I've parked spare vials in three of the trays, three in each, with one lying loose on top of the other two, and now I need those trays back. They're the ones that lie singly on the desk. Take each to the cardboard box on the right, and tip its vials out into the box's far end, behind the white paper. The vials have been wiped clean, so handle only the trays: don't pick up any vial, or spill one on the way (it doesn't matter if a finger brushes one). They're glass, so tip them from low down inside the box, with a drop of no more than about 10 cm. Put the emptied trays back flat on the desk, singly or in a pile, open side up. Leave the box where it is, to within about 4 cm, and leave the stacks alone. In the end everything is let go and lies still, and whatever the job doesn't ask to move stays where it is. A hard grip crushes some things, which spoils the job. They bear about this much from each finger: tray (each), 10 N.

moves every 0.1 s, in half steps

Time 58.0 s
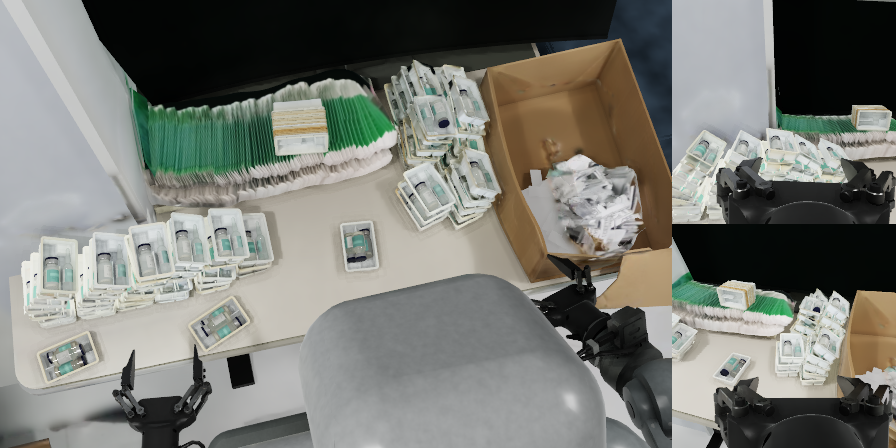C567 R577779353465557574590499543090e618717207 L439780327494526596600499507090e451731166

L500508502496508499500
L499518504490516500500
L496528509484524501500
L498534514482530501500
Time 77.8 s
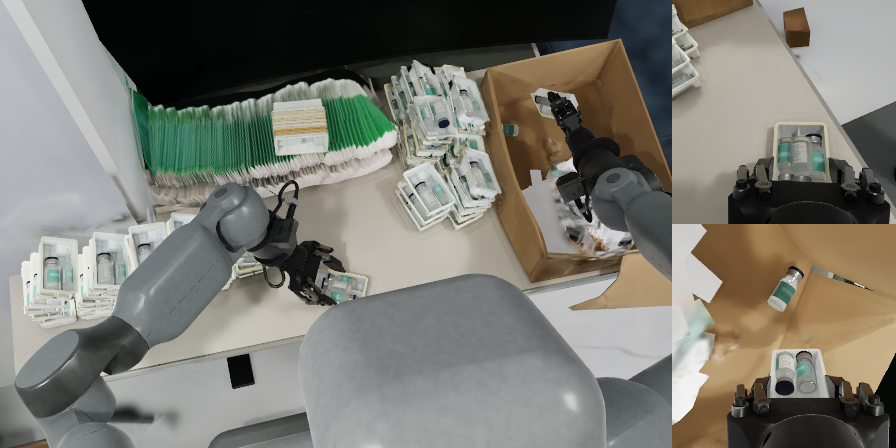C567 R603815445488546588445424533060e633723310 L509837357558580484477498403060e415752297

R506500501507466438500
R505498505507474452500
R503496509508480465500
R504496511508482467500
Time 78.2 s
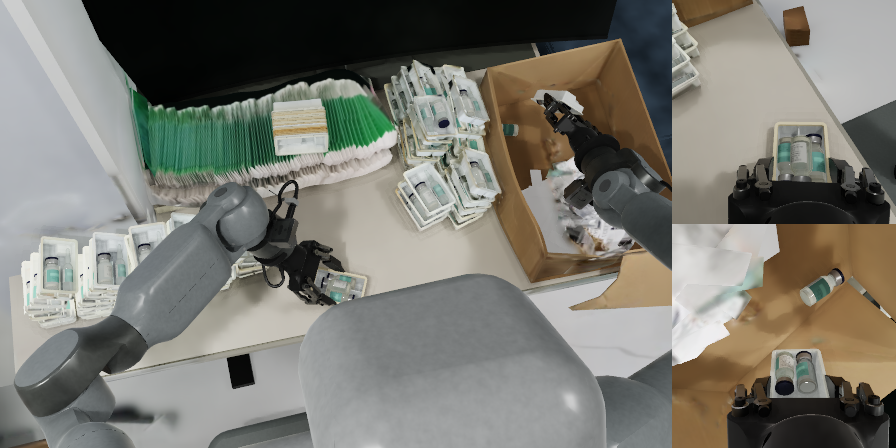C567 R603816445487545588417446515060e633721312 L509837357557580484477498403060e415752298

R498500510508482467500
R492500511508482467500
R486504510506482467500
R486504508504482466500
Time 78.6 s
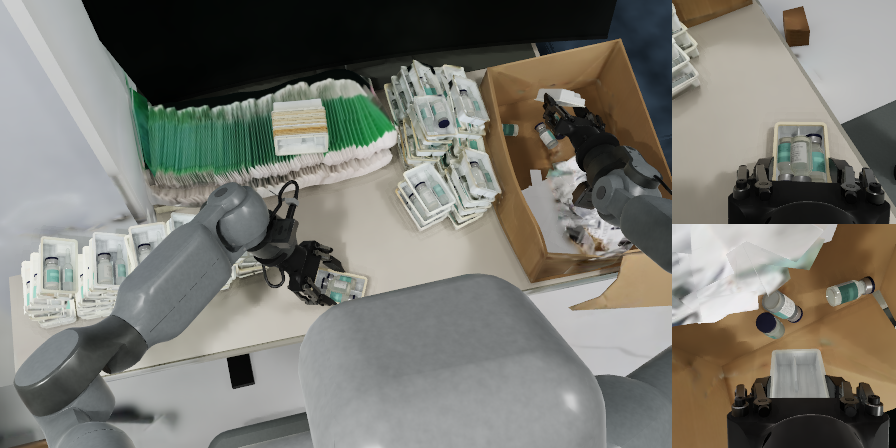C567 R604816446487544589405469501060e632720313 L509837357557580484477498403060e415752298

R487504504504482466500
R489504502503488482500
R489506502
R491506503
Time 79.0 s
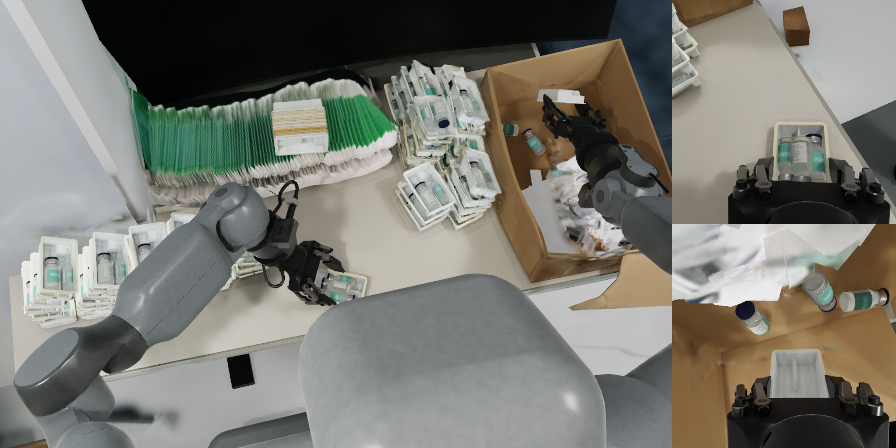C567 R604817446486543589402480494060e632720314 L509837357557580484477498403060e415752298

R487506502
R486506501
R488506500
R492504501
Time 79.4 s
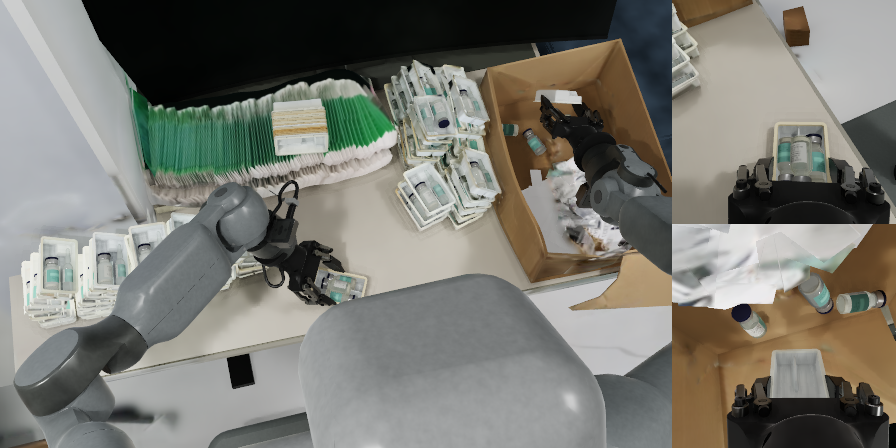C567 R603817446485544589402480494060e631720315 L509837357557580484477498403060e415752298

hold
hold
hold
hold
hold
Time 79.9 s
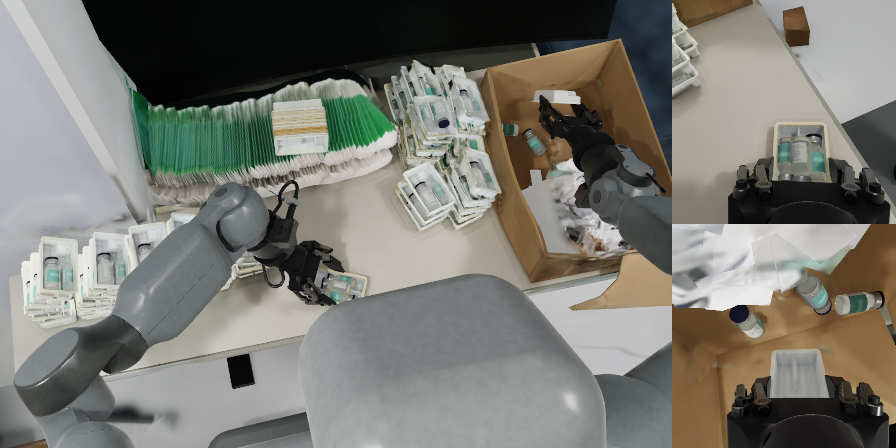C567 R603817446485544589402479494060e631720315 L509837357557580484477498403060e415752298

R500500500496514524500 L500498500500500500516
R500500500493526548500 L500498500500500500516
R490488490495520542500 L494486501500500500511
R485480479495510528500 L486474501
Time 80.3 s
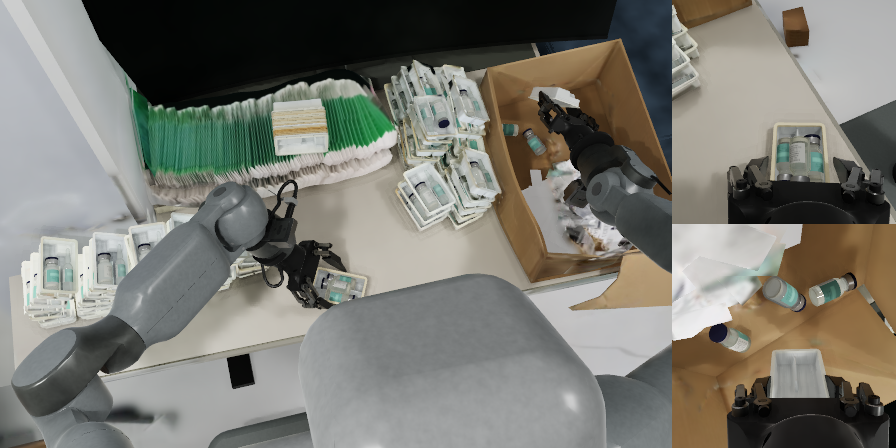C567 R600815446486543589411455508060e632720313 L508836357557580484477497403074e414751297

R487460469497512528500 L473454505500496500500
R496448465496516532500 L467442504500494500500
R491448460494514533500 L457446488502484498500
R493446460494516533500 L454454473502474498500
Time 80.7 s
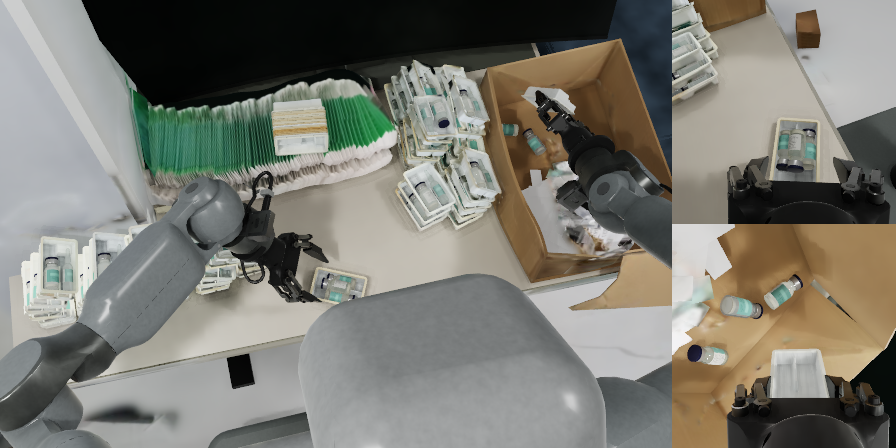C567 R596805440484543589426435519060e637715307 L499826357559580490487498401074e405748291

R495446460494516533500 L451470455500470500500
R491446460494514531500 L458474454500470498500
R491446460494514531500 L456482451500470498500
R489446459494516533500 L451486455500470498500
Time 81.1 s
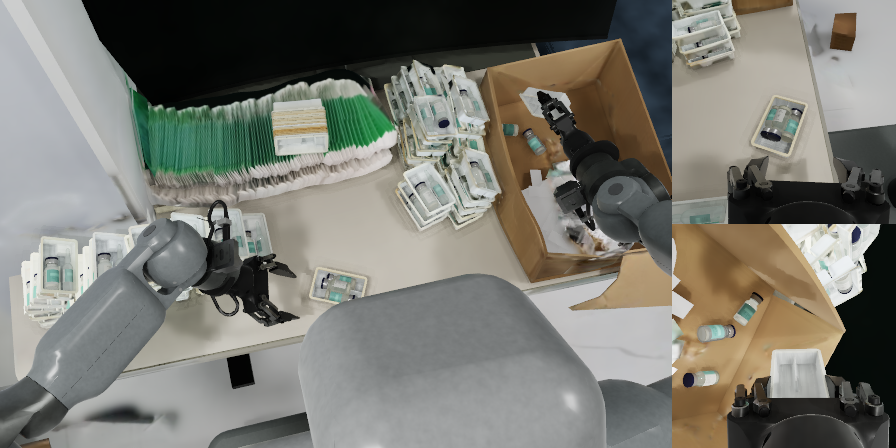C567 R592795433483544588448420530060e641708300 L488822350559580504511498401074e392746274

R491446460494516533500 L449488456500476498500
R489448459494516533500 L446492462500478500500
R491450458494516531500 L443494469500480500500
R488450455494516531500 L443494469500484500500
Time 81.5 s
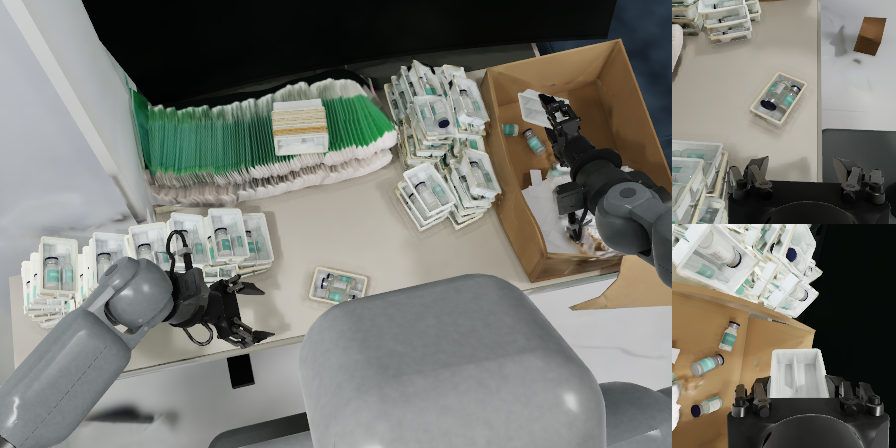C567 R589785425482545588474412539060e644701294 L476820343558580514527497404074e384742258

R488458451494516533500 L438496475500488500500
R487464447494514533500 L439496477500490500500
R484482442492516533500 L434498482502490500500
R480494442490516531500 L434498480502492500500
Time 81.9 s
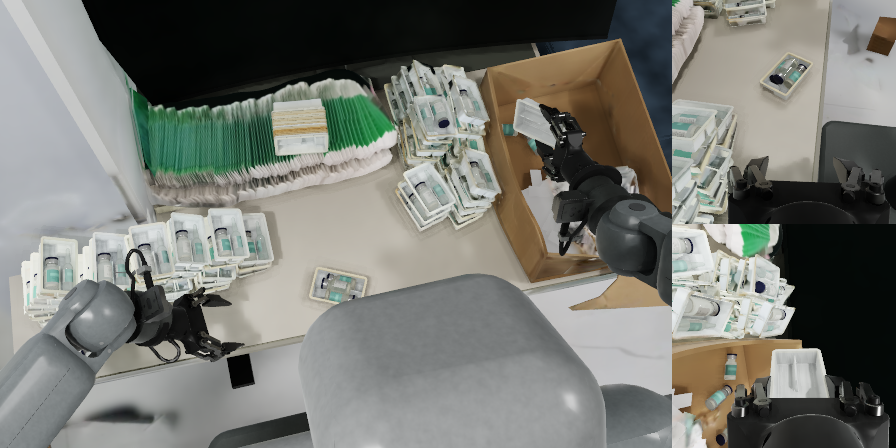C567 R585780416481544588502411546060e646695289 L463820339557580519534498406074e379734248

R474506440490514531500 L432500482500492500500
R474506442490516533500 L434500484500494500500
R474512439490516533500 L429502485500494502500
R474510440490516533500 L428504485
